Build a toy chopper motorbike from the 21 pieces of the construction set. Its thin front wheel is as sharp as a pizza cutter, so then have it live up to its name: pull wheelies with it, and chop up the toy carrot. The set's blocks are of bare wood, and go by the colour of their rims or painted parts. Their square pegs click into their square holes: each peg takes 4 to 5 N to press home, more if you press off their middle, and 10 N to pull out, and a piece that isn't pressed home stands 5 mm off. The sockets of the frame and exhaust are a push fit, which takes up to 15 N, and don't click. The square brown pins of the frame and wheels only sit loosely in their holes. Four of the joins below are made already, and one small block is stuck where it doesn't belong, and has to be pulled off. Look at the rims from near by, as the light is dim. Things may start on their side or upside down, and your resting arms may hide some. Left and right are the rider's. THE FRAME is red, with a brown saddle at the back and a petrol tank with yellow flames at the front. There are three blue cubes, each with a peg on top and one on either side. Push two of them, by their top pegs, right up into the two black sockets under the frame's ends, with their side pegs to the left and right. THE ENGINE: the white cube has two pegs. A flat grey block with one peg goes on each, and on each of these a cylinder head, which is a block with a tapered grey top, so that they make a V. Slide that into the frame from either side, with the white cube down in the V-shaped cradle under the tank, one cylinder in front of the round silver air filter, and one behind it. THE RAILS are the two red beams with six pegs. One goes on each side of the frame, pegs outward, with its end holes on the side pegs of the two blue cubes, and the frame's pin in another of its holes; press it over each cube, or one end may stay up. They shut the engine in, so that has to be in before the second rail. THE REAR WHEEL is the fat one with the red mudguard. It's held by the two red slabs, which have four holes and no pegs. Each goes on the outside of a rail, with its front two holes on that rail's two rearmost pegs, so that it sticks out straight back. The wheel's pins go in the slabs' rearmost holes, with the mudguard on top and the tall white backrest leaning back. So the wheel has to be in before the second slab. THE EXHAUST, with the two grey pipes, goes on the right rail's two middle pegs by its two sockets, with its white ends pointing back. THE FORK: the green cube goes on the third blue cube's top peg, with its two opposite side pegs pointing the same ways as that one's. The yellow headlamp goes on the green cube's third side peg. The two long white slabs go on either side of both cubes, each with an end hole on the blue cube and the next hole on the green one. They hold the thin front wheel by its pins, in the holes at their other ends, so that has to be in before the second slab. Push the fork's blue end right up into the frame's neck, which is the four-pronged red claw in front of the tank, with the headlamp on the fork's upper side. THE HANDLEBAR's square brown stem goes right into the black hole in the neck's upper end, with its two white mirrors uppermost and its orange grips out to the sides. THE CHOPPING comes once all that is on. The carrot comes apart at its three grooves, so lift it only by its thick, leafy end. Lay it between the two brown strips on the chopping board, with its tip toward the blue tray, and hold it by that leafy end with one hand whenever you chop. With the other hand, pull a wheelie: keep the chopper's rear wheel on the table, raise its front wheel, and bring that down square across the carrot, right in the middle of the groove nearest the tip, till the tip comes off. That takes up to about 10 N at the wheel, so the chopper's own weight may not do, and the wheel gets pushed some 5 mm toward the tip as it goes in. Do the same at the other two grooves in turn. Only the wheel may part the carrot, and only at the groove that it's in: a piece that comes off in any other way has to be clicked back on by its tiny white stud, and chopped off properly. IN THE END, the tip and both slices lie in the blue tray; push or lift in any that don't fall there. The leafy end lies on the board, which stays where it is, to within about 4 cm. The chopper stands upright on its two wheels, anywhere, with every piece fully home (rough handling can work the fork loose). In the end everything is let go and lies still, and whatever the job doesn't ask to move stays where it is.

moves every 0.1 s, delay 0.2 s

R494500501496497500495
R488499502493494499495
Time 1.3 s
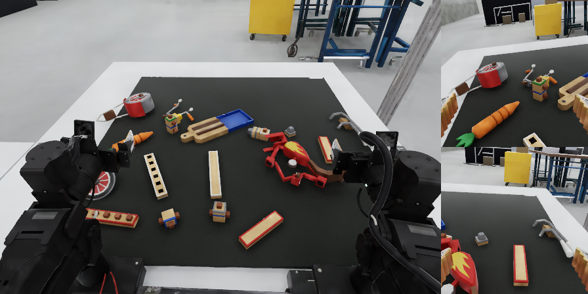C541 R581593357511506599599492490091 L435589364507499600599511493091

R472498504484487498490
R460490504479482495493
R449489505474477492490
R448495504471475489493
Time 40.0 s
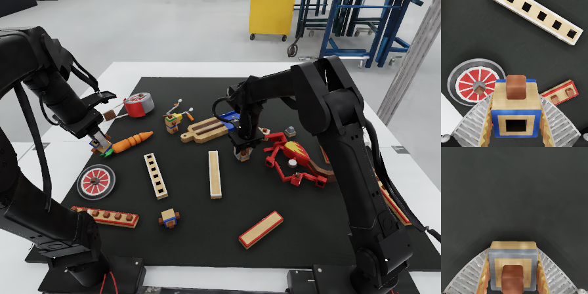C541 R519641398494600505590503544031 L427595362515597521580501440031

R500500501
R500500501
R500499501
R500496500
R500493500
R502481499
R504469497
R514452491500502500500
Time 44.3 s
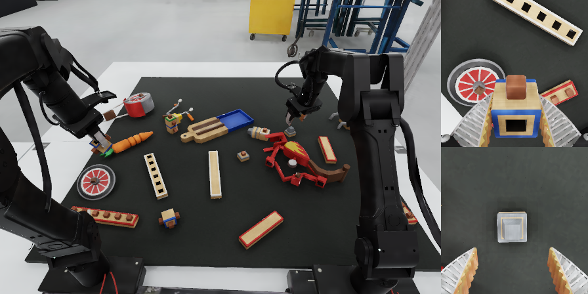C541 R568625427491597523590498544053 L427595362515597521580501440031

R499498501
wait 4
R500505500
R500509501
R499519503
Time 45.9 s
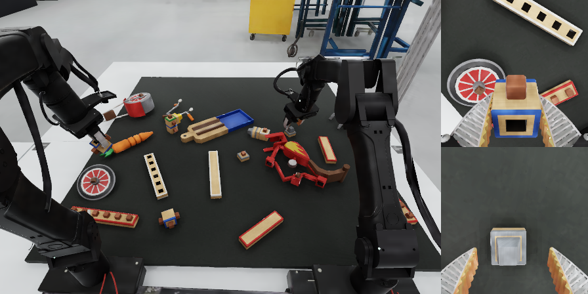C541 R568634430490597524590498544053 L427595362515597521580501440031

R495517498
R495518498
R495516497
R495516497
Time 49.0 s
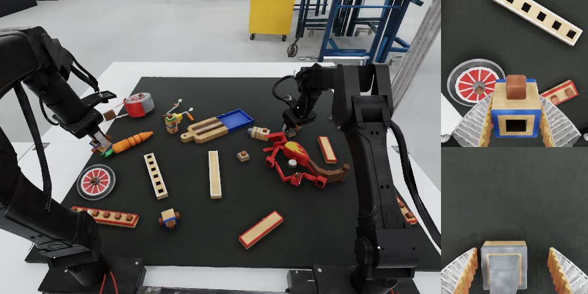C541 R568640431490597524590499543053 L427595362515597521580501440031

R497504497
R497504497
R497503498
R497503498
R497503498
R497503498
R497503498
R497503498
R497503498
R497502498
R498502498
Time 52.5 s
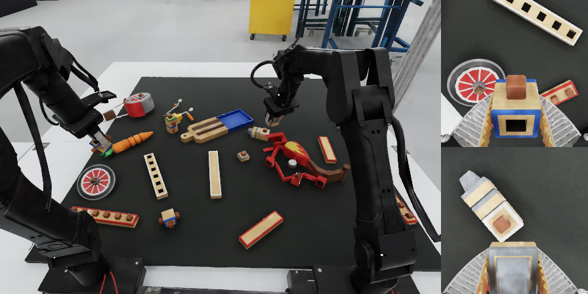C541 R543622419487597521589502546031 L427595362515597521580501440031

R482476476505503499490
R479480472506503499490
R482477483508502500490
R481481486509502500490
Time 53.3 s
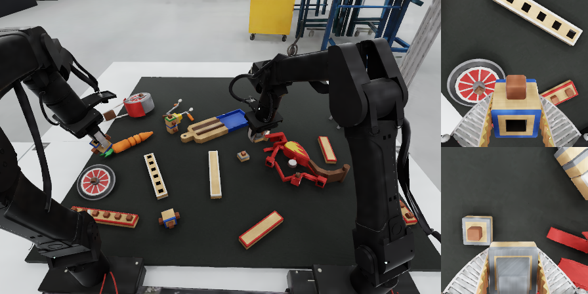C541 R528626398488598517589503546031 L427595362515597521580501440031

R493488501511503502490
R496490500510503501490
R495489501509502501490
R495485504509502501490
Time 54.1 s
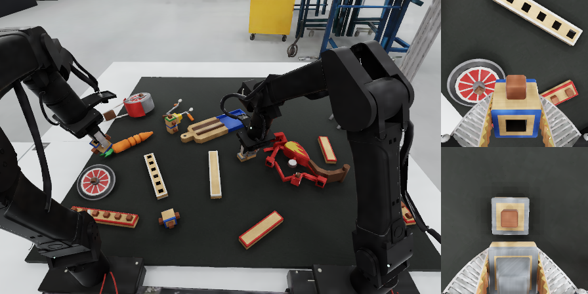C541 R523633391487597519589503545031 L427595362515597521580501440031

R500483509508501500490
R501484509507501500490
R501485508507501500490
R502485507507501500490
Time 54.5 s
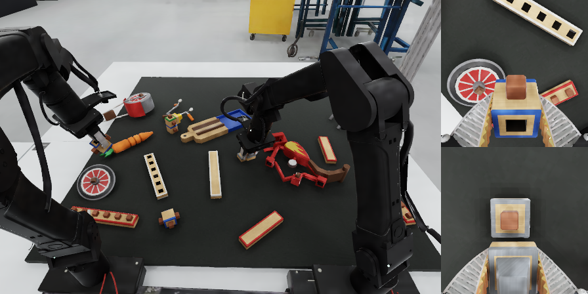C541 R523634392487597520589503545031 L427595362515597521580501440031

R502485507506501499490
R502483508506501499490
R501482508506501500490
R501482508506501500490
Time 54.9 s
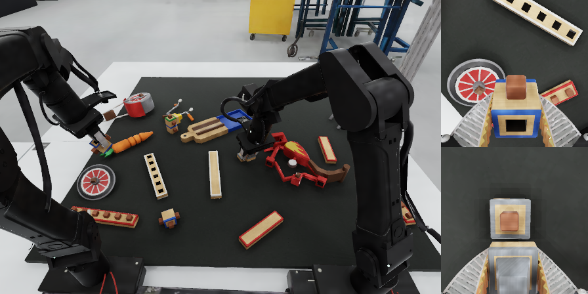C541 R523635391487597521589502545031 L427595362515597521580501440031

R501482508506501500490
R501482508506501500490
R501482508506501500490
R501482508506501500490
R501482508506500500490
R501484506505500500490
R500490505503500500490
R501496503
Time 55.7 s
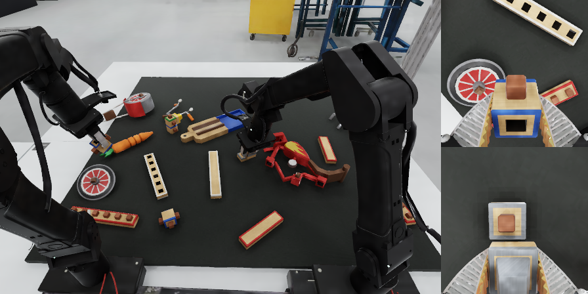C541 R523633392487596524590501544031 L427595362515597521580501440031

R500497503
R500497503
R500497502
R500497502
R500497503
R500497503
R500497502
R500497502
R500497502
R500497502
R500497502
R500497502
R496497507
R492498510
R492498510
R492504508498500498490
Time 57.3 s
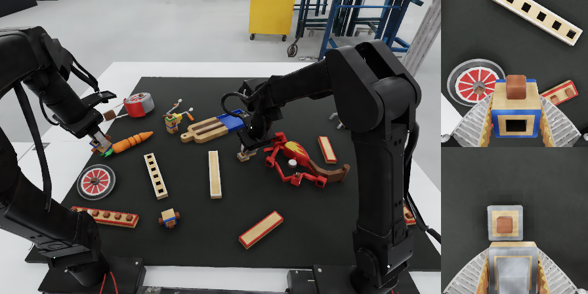C541 R523631394487596526590500544031 L427595362515597521580501440031

R494511504496500497490
R494515503494501497490
R496519500493501497490
R498520498493501496490
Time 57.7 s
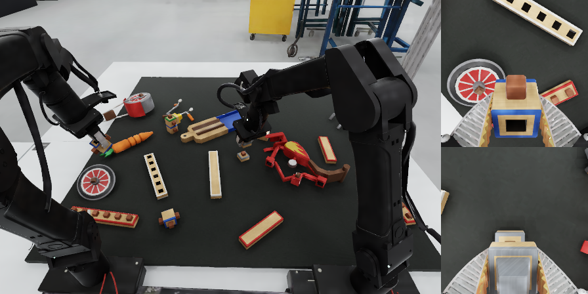C541 R519626399485594531589499545031 L427595362515597521580501440031

R500521497493501497490
R501522496494501497490
R502521495494501497490
R502520495494500497490
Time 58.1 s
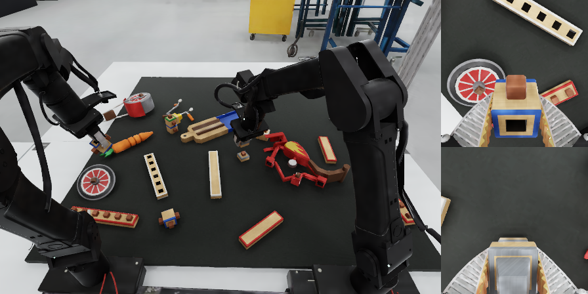C541 R518628400486594530590499544031 L427595362515597521580501440031

R502519495494500497490
R502519495494500497490
R501518495495500497490
R501518496495500497490
R501518495495500497490
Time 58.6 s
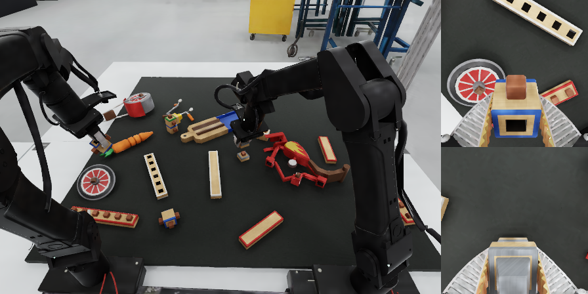C541 R518628400486595530590499544031 L427595362515597521580501440031

R502518495494500497490
R502518495494500497490
R502517495494500498490
R502517496495500498490
R502517496495500498490
R502517496495500498490
R502517495494500497490
R502518495494500497490
R502515496495500498490
R501511496496500499490
R501509497497500499490
R501509497497500499490
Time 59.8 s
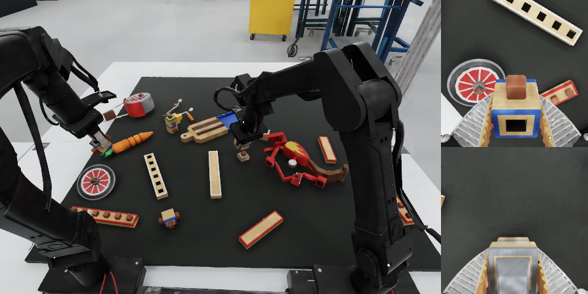C541 R518630399487595528590499544031 L427595362515597521580501440031

R501509497497500499490
R501510496496500499490
R501509496496500499490
R501509497497500499490
R501508497497500499490
R501508497497500499490
R501508497497500499490
R501508497497500499490
R501508497497500499490
R501507497
R500504499
hold
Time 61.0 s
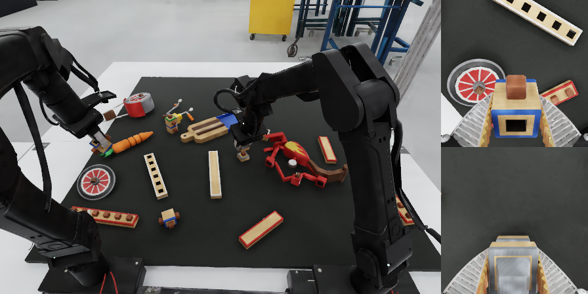C541 R519632399488596526590499544031 L427595362515597521580501440031

hold
hold
hold
hold
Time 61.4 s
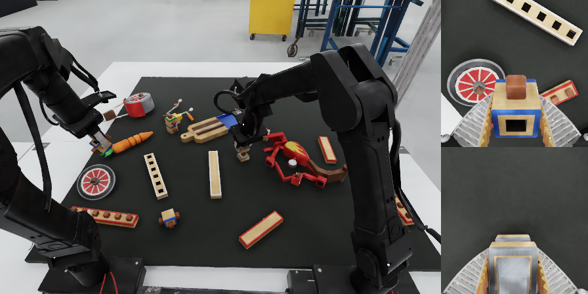C541 R519633399488596525590499544031 L427595362515597521580501440031

R500500499
R501501498500501501490
R501501498
R501501498
R501501498
R501501498
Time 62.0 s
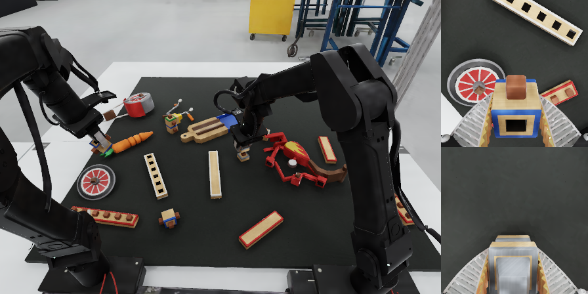C541 R519632399488596525590499544031 L427595362515597521580501440031

R502501497
R502501497
R502502497
R502501497
R502502497
R502501497
R502501497
R502501497
R502502497
R502501497
R502501497
R502501497
R502501497
R502501498
R502500498
R501500498
R501501498
R501500498
R502500498
R502500498
R502500498
R501500498
R501500498
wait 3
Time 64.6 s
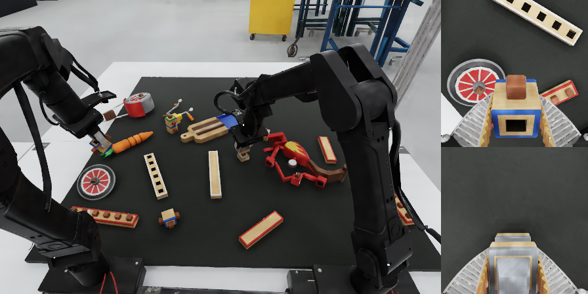C541 R519633398489596525590499544031 L427595362515597521580501440031

hold
R500498501
R499497501
R499496502
R499496502
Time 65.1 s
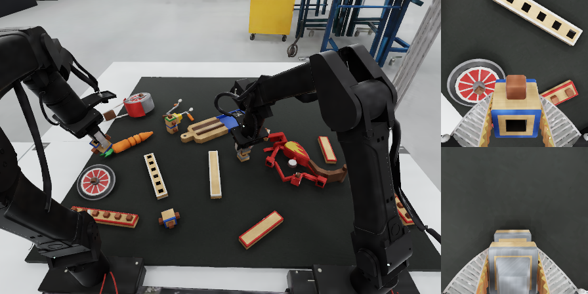C541 R519634397489597524590499544031 L427595362515597521580501440031

R499495503
R498495503
R498495503
R498495503
R498495503
R498495503
R498495503
R499495503
R499495503
R499495503
R499495502
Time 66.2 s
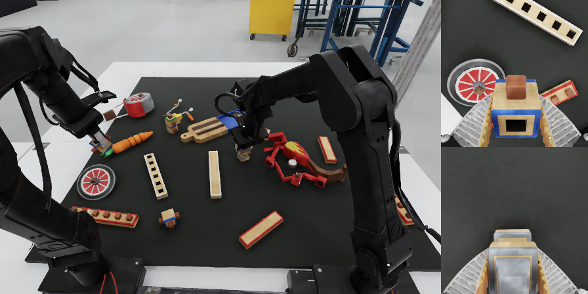C541 R519634397489596524590499543031 L427595362515597521580501440031

R499496502
R499496502
R499496502
R499496502
R499496502
R499496502
R499496501
R499496501
R499496501
R500496501
R500496501
R500496501
R499497501
R499497501
R499497501
R500498501
R500497501
R500497501
R499498501
R499498501
R499498501
R500498501
R500498501
R500498501
R499498501
R500500500
R500502500499500500490
R500504499
R500506498498500499490
R500508498
R501510498
R502512498497500499490
R502514497496500498490
R502516496496500498490
R501518495495500498490
R503520494495500497490
R504523492494500497490
R505524491493500497490
R505526489492500496490
R506529487491500496490
R506530486491500495490
R508532484490500495490
R509532483490500495490
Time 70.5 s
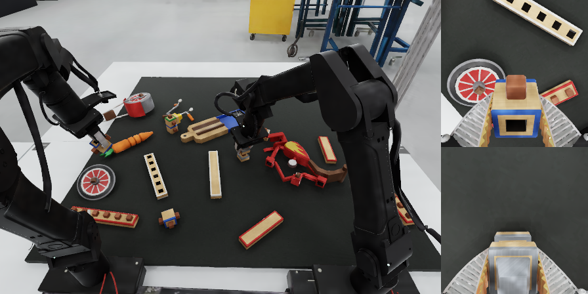C541 R519634398489596524590499543031 L427595362515597521580501440031

R510532482489500495490
R509532482489500495490
R509534481489500494490
R509535480488500494490
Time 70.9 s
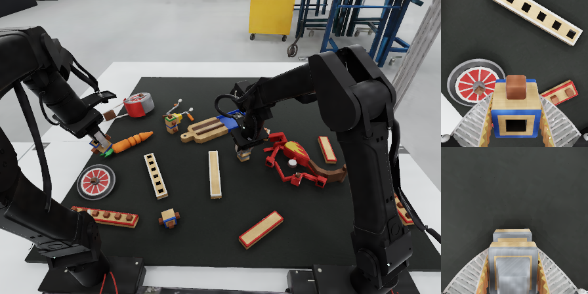C541 R519635397489597524590499543031 L427595362515597521580501440031

R511538478487500494490
R513540477487500493490
R513541475486500493490
R513543473485500492490
R515545471484500492490
R516547470484500492490
R517549468483500491490
R517551466482500491490
R518552465481500490490
R520554463480500490490
R521556461480500490490
R521557459479500489490
R500500500500500500490
hold
R501502499
R501503497
R501500498
R501496499499500500490
R499494502501500501490
R497491505503499502490
R497491505503499502490
R497492504
R497495503
R498496503
R498497502
R498497502
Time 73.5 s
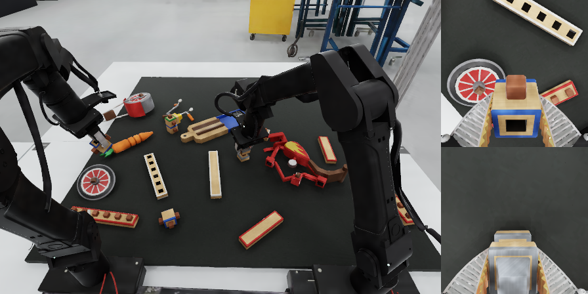C541 R519634398489596525590499543031 L427595362515597521580501440031

R498497502
R498497502
R498497502
R498497502
R498497502
R498497502
R498497502
R498497502
R498497502
R498497502
R498498502
R498498501
R499498501
R499498501
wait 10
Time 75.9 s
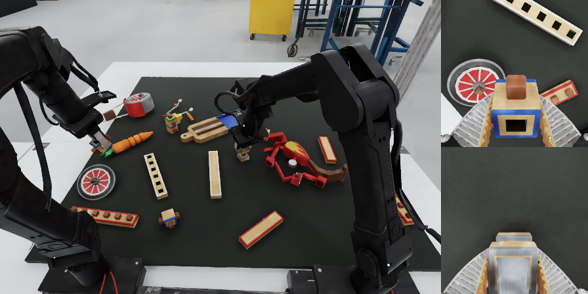C541 R519633398488596526590500544031 L427595362515597521580501440031

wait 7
R500502500
R500504500499500499490
R501506499
R501508498
R502511497497500498490
R502514497497500498490
R502516496496500498490
R503518495496500497490
R503520495495500497490
R503522494495500497490
R504524493494500497490
R505527491493500496490
R506529489492500496490
R507531488491500495490
R508532486491500495490
R508531485491500495490
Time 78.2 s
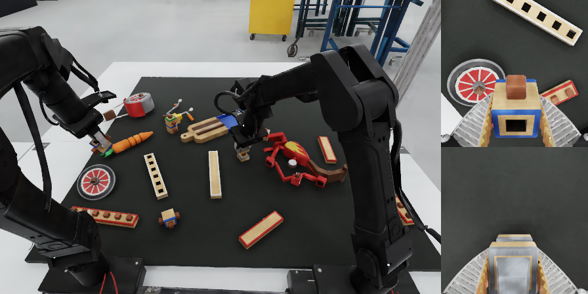C541 R519634398488596525590500544031 L427595362515597521580501440031

R509531484490500495490
R510533482490500494490
R510535481489500494490
R511536480489500494490
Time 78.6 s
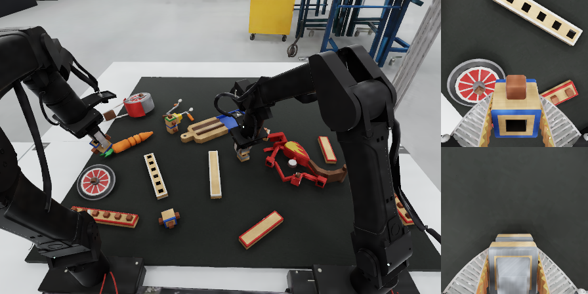C541 R519635398488596525590500544031 L427595362515597521580501440031

R512536478488500493490
R513538477487500493490
R514540475487500493490
R514542474486500492490
R515543472485500492490
R516545471485500492490
R517547469484500491490
R518548468483500491490
R518544468484500491490
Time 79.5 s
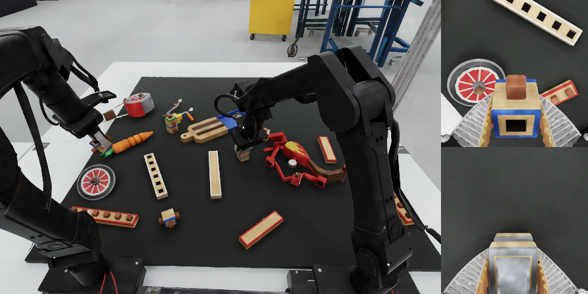C541 R519636397489597524590500544031 L427595362515597521580501440031

R519545466483500491490
R520547464482500490490
R520549462482500490490
R521550460481500490490
R522550459480500489490
R523551458480500489490
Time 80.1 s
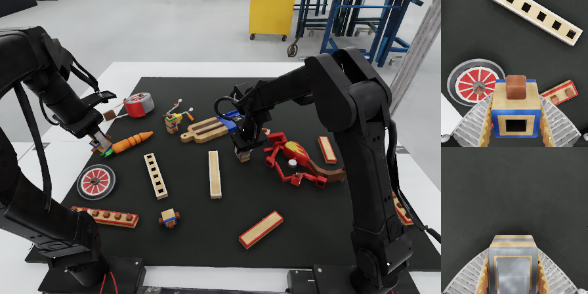C541 R519638397489597522590500544030 L427595362515597521580501440031

R500500500500500500490
hold
R501502499
R502503497
R503495499499502499490
R504487501499504499490
R509466507499509499490
R515448510498515499490
R525435514497523499490
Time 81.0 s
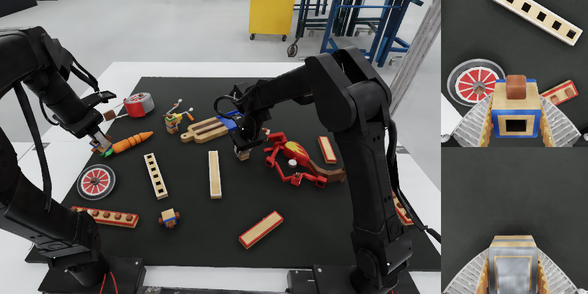C541 R518634399488596524590500543031 L427595362515597521580501440031

R532433513495528498490
R541448513493535497490
R547466513491541496490
R550506514488545495490
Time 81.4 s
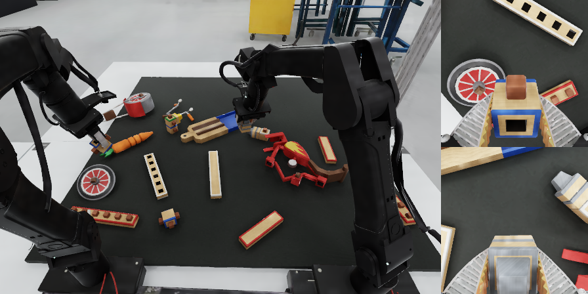C541 R521611409487594532596504527031 L427595362515597521580501440031

R551543517486547495490
R544572512485541494490
R536578509488534495490
R524564504492524495490
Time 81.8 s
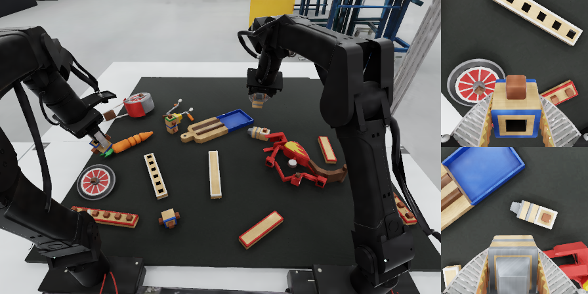C541 R532601419496593536599509488031 L427595362515597521580501440031

R516555501494516495490
R512546501496510495490
R511543500495507494490
R511538498495506494490
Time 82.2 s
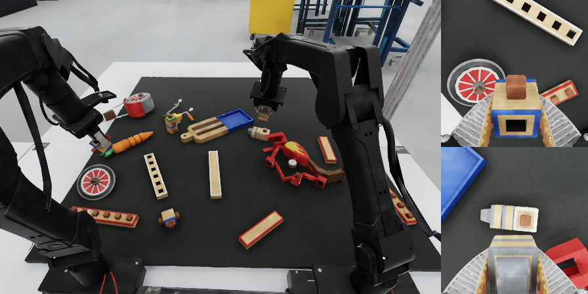C541 R537613421502595531594508467030 L427595362515597521580501440031

R511534498495505494490
R511533496494505494490
R511533495494504494490
R511533495494504494490
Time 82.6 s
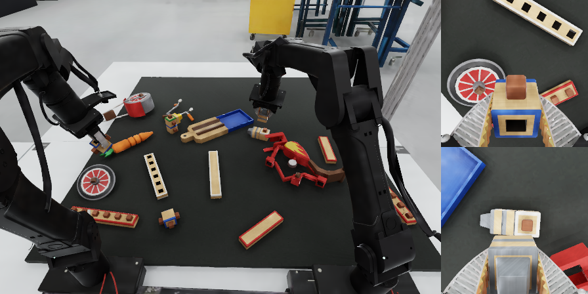C541 R537615421502595532594509466031 L427595362515597521580501440031

R511533494493504494490
R511532494493504494490
R511532494493504494490
R511532494493504494490
